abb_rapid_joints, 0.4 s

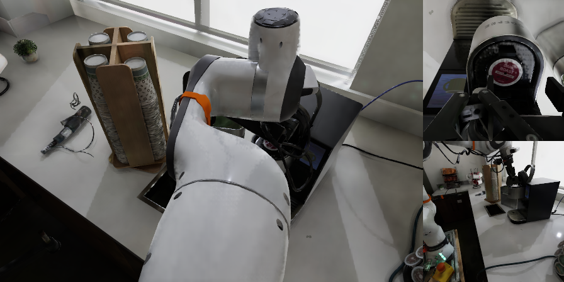R joints -4 3 12 -95 -6 113 26, 644 59 352, 24 -5 -97, 29 96 2, 63. Camera 139 -6 866, 61 27 -75, 41 -91 0
MoveAbsJ [-4.2,3.4,11.5,-95.2,-6.0,113.2,25.7], vmax, fine, tool0;
g_MoveTo 63.1;

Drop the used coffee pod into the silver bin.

MoveAbsJ [-4.4,7.5,11.3,-90.6,-7.4,111.6,25.4], vmax, fine, tool0;
g_MoveTo 63.8;
